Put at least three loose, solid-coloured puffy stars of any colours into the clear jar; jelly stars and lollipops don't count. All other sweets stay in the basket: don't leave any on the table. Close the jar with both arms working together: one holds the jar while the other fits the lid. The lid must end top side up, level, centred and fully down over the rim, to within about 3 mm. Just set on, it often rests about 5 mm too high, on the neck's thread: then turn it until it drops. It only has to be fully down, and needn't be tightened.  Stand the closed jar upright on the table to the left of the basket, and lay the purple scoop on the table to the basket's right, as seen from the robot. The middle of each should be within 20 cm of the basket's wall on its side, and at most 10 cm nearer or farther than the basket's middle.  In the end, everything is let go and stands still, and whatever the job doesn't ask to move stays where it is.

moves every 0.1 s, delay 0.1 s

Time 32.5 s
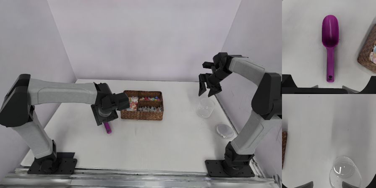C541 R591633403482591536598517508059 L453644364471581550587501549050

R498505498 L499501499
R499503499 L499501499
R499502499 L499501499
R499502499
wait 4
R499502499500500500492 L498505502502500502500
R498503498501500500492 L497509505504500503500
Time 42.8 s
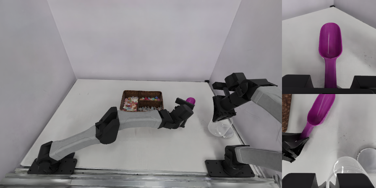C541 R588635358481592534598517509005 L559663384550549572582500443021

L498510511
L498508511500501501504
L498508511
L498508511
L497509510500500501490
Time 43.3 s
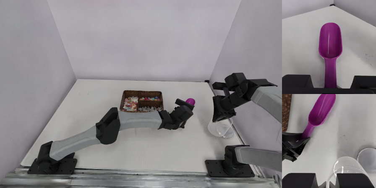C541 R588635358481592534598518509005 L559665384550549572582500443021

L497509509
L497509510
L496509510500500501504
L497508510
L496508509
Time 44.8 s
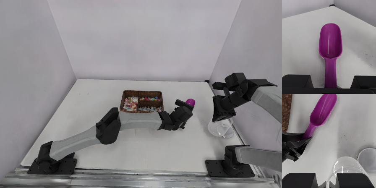C541 R588635358480592534598518509005 L559666385550548572582499443021

L498502505500500501500
R500499500501501499495 L500500501500500500500
L500500501500500500520
L498501504500500500520
L498501505500499500513
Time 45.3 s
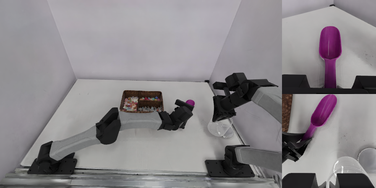C541 R588635358480592535598518508005 L559666385550548572582499443035

L498500505
L499496505
L499496506
L499496506
L499496505
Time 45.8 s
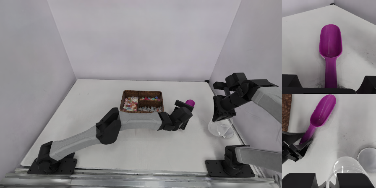C541 R588635358481592535598518507005 L559667385550548572582500443041

L497483500
L495470495501500499500
L491457490501500499504
L489444486
L491434486502501496500
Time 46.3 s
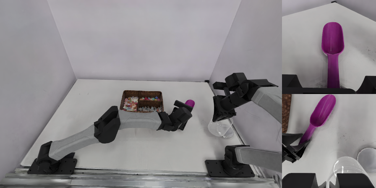C541 R588635358481592535598517507005 L556666383548551572582502443042

R495501501 L488430484503504493530
R490502502499499501495 L481432484503507492530
R489503502 L479441486503508493516
R482503502 L474454484503511494500
R474502501 L470467481502513495500
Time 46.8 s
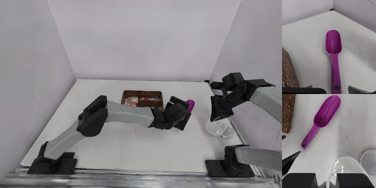C541 R585635359480591535598518510005 L548652376553547571580500440074

R469502501498503500495 L465476477502515497500
R479501502498505500495 L476478482502513498500
R477498504499506500495 L477476483503514497500
R472495505501506500495 L474474482503514495500
R463491506502505501495 L466475480503515495500
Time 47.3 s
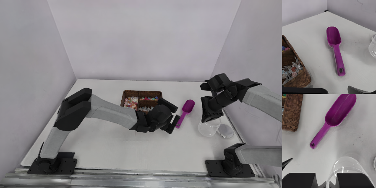C541 R574637358480592532598517512005 L534651369562545564572499431073

R472489509503506502495 L477474485503513495500
R471488510504506502495 L477476486503513495500
R468489509503505502495 L473478485503514495500
R461490507503504502495 L464481484504515496500
R470490508503505502495 L476479489503512496500
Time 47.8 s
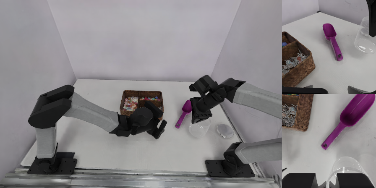C541 R561637357481593533598516512005 L521649362572542555561498421074

R470490508503505503495 L477479488504512496500
R467490508503505503495 L474480487504513494500
R460491507502504503495 L465482484504514495500
R468491507502504502495 L475483489503512496500
R468491507502504503495 L476482489504512495500
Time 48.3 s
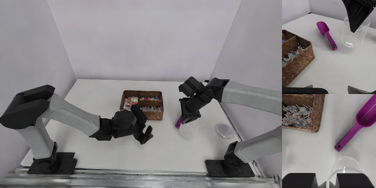C541 R549638357481593533598516511005 L507648354580540545549498413073

R465490507503504503495 L473483487504513494500
R458491506502503503495 L465486484504514495500
R467491506502503503495 L476485489504512495500
R465492507502503503495 L484485491503510496500
R460492506502503503495 L488487492503509496500
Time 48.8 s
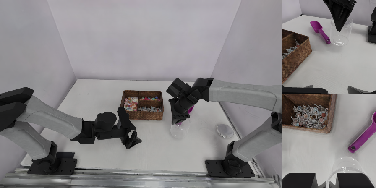C541 R537638357482592534598516510005 L496648348586537534538498407073

R456493505502503503495 L488489494502508497500
R457499504502503503495 L492490498502506497500
R457503505502503503495 L498488501502504497500
R469513504501503501495 L499489502502503497500
R481519503500502500495 L500488503503502497500
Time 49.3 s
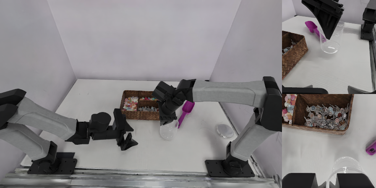C541 R523641356482592535598516510005 L492647345589537528531498405073

R492520502499502498495 L499488504503502497500
R497518500499502498495 L500488504503502497500
R500521498498501497495 L500488504502501497500
R500520499 L500488504502501497500
R500518500 L500488504502501497500
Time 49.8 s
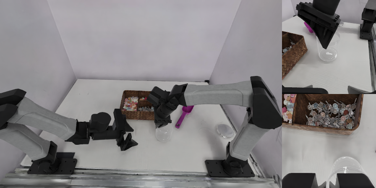C541 R519647357482592535598517508005 L492648345589537528530498405073

R501515499 L500488504502501497500
R501513499 L500488504502501497500
R501507499 L500488504502501497500
R502504499499500499495 L500490504502501497500
R503501499 L500494502
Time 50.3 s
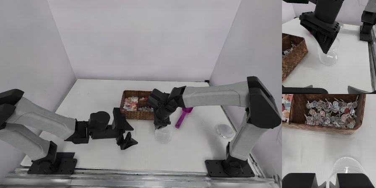C541 R518650357481592535598517508005 L492646346590535528530498405073

R503500499 L500498501
R503500499
R503500499 L500498501
R503500499
R503500499
R503500499
R502500499
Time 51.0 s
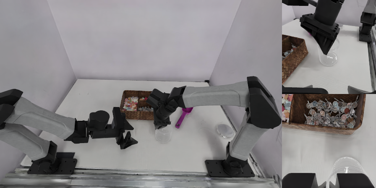C541 R518650357482592535598517508005 L492645346590534527529499404073

hold
hold
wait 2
R500499500
R499499500500500500521
R499499500500500501521
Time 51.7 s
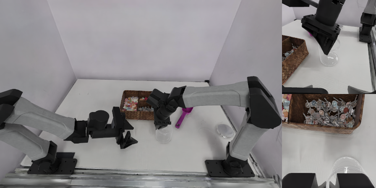C541 R519650357482592535598516508006 L492645346590534527529499404073

R498499501500500501519
R496498501
R496498501
R496498501
R496499501
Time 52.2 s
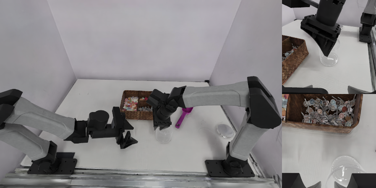C541 R520650356483592534599515508027 L492645346590533527529499404073

R496499501
R494487505502500504500
R491475509503500506500
R494460512503500505500
R495446514504500506500
R496452528507501503500
R498466540510503499500
R499481550512503496510
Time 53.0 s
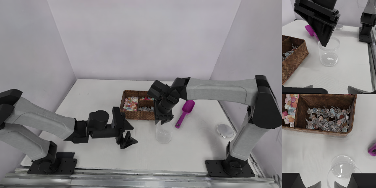C541 R521638359484592536599514507027 L492645346590533527529499404073

R500493554514504493510
R502498554514504492506
R503496555515504492506
R502494557516504493506
R502493557516504493505
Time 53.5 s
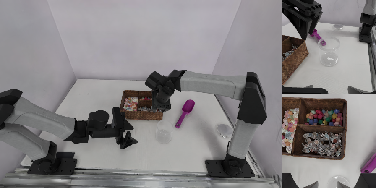C541 R522636377494587548600505503041 L492645346590533527529499404073

R503494556515504492507
R504494556515504491507
R504494555515504491500
R505494555515504491506
R505494553515504491506
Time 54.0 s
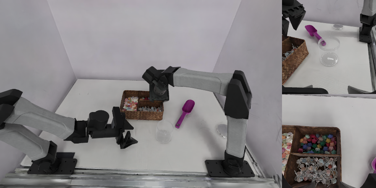C541 R523636395505579562600496497051 L492645346590533527529499404073

R505494549514504492505
R505495540511503493500
R504499533508503494500
R502502528506503495500
R501504525505502496500
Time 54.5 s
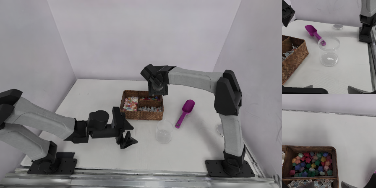C541 R525636408514570570599488493056 L492645346590533527529499404073

R500504522505502496500
R500503520504502497500
R499502519504502498500
R499502519504502498500
R499500518504501499500
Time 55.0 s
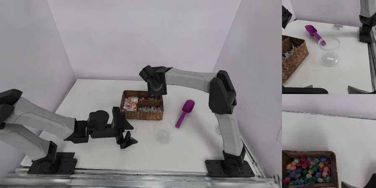C541 R525639412518568571598483491056 L492645346590533527529499404073

R499501516503501499500
R499501515503501499500
R499501514
R499500512
R498499512
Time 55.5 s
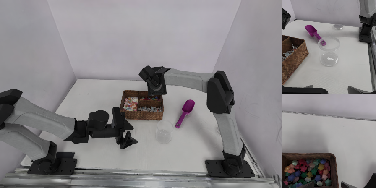C541 R526640414519567571598482491056 L492645346590533527529499404073

R498498512
R498498512
R498498512
R498498512
R500499508
R500500505
R500500502
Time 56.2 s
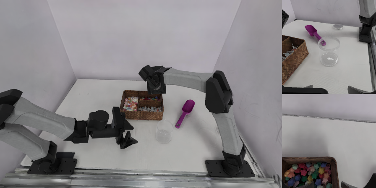C541 R525640417520566572598482490056 L492645346590533527529499404073

R499500502
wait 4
R499502502
R499504504499501500500
R499511508499502499492
R500518511498502498492
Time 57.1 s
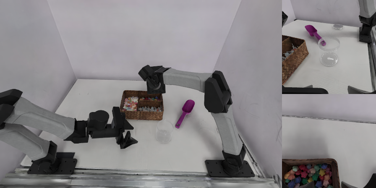C541 R525640418520565573598483489054 L492645346590533527529499404073

R502525512497503496483
R502528513497503496484
R503528513497503496485
R503525512497503497500
R503517509498502498500
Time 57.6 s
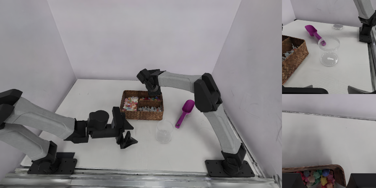C541 R525651424525567570597478486026 L492645346590533527529499404073

R503514506498502498500
R502512505
R501512504
R502512503498501498500
R501510503
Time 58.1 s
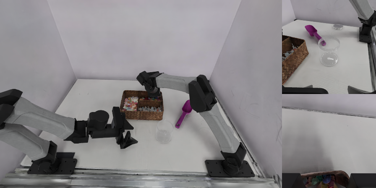C541 R525657427528567568596476485026 L492645346590533527529499404073

R501507502
R502506501
R502507502
R502508503
R501507502
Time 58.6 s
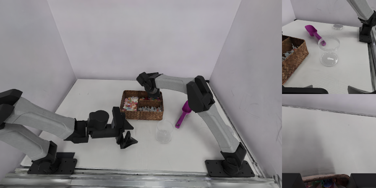C541 R526659429529568568595475484026 L492645346590533527529499404073

R501505501
R500503500
hold
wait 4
R499502499499501500500
R499501499499501500495
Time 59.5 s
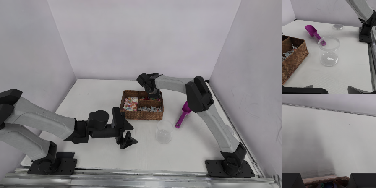C541 R526661430529568567595474484026 L492645346590533527529499404073

R500501498499500499495
R501501497499500499495
R501501497499500500495
R501501497500501500495
R501501497499501500495
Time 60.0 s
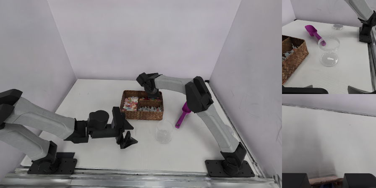C541 R526661430530568567595474484016 L492645346590533527529499404073

R501501497499500499495
R501501497500500500495
R501501497499500500495
R497485496502499502508
R493469496504498504500
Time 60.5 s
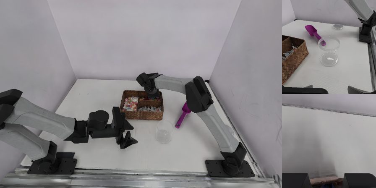C541 R526661430529568567595474484015 L492645346590533527529499404073

R492458492506498506500
R492447490507497507500
R495446485506497506500
R498454481505497505500
R501474480502497502500
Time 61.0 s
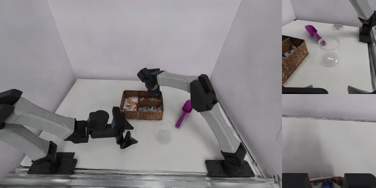C541 R525650430525565571597480484015 L492645346590533527529499404073

R503489482499498499500
R502498486498498498500
R501500488498498498500
R500502488498498498500
R500502488498499498500
R500502488498499498500
R500502488498499498500
R500501489498499498500
R500502489498498498500
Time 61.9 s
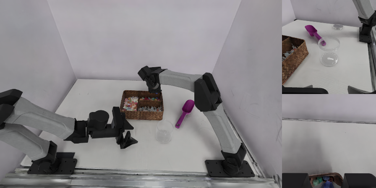C541 R525647428524565572597481484015 L492645346590533527529499404073

R499501489
R499501489
R499501489
R499501489
R499501489
R499501489
R499500491
R500496494
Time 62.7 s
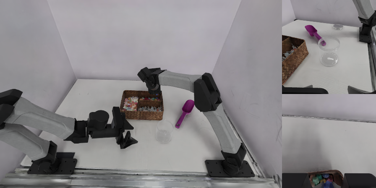C541 R525649426525566571597479486015 L492645346590533527529499404073

R501493498
R501492499
R501492499
R501492499
R501492499
R502492499
R501492499
R501492499
R501491500
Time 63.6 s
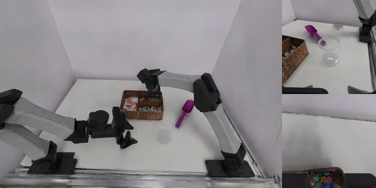C541 R525650425525566571597478487015 L492645346590533527529499404073

R503481492
R506471485501501502500
R507460470499501503500
R504453461498500505500
R501463457496499508500
R498477457494498510500
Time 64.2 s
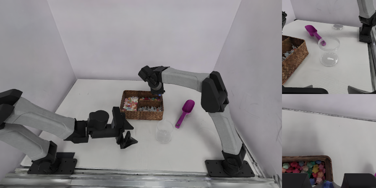C541 R528640415525568568596475489015 L492645346590533527529499404073

R499490455490498510500
R499498468491499508500
R497499467490498509500
R498498462489497509500
R499496454487496509500
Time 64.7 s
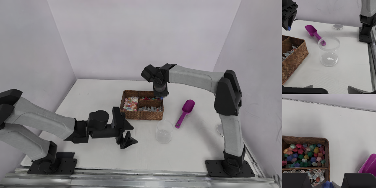C541 R530636400519576562598481494015 L492645346590533527529499404073

R496494465491498509500
R495494465490498510500
R498497460489498509500
R500497452486497509500
R497496464490498508500
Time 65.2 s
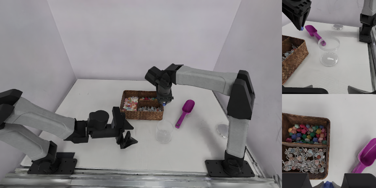C541 R531634385511585552599487501015 L492645346590533527529499404073

R496497464490498509500
R498501460489498508500
R500502456488498507500
R498500469492499507500
R497504475494501505500
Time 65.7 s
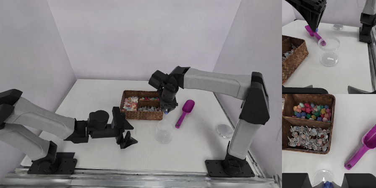C541 R531634371502591542600494507015 L492645346590533527529499404073

R497509478495502503500
R496512479496502503500
R496510482497502503500
R497506486498502503500
R497504489498502504500
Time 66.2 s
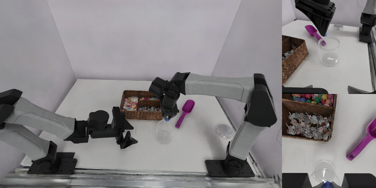C541 R532638363502593538599494508015 L492645346590533527529499404073

R497502491499502504500
R495501491499501504500
R493501491500501504500
R491501491500501504500
R493501492500501503500
